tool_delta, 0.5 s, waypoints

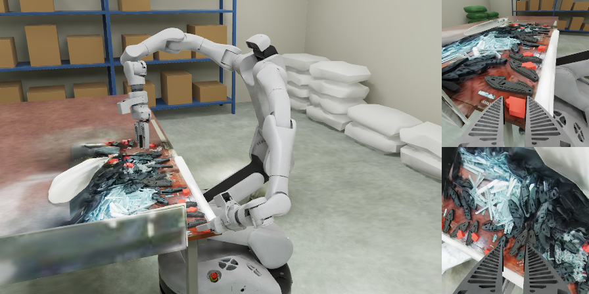R -345 616 1715, 9 98 -20, -63 21 75, 43. L -62 808 1344, -54 54 64, 77 0 64, 43. Base. Camera 828, 0 34 94, 100 0 0

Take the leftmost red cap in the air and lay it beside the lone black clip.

R501500499500499500501 L503499490500500500508 B500500500
